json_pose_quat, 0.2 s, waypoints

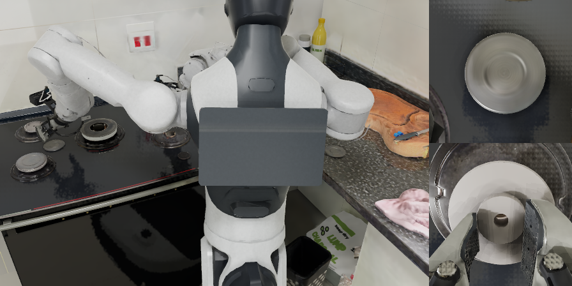R 452 233 60, 16 44 -88, 94 -34 0, 28. L 409 664 45, 44 56 -70, 76 -65 -3, 87. Camera -937 144 856, 83 -4 -55, -5 -100 0
{"right": {"position": [0.452, 0.233, 0.060], "rotation": [0.139, -0.794, -0.557, -0.197], "gripper": 0.028}, "left": {"position": [0.409, 0.664, 0.045], "rotation": [0.178, -0.839, -0.381, -0.346], "gripper": 0.087}}

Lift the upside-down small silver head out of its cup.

{"right": {"position": [0.474, 0.192, 0.064], "rotation": [0.134, -0.796, -0.556, -0.198], "gripper": 0.000}, "left": {"rotation": [0.180, -0.837, -0.384, -0.346], "gripper": 0.088}}
